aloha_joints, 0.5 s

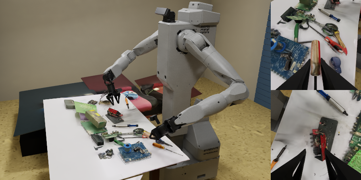R joints -42 -47 67 100 5 -20 72, 472 -105 102, -17 36 -92, 92 38 -2, 50. L joints -30 51 13 -98 15 4 60, 400 420 81, 35 -66 -67, -89 -46 -1, 26. Camera 991 1686 888, -33 -88 -34, -93 36 0
[-0.531, 0.884, 0.218, -1.712, 0.257, 0.078, 1.041, 0.29, -0.736, -0.815, 1.172, 1.740, 0.088, -0.350, 1.254, 0.56]

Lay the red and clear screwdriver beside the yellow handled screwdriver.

[-0.616, 0.861, 0.331, -1.618, 0.291, 0.023, 1.040, 0.15, -0.822, -0.770, 1.220, 1.683, 0.245, -0.312, 1.336, 0.58]
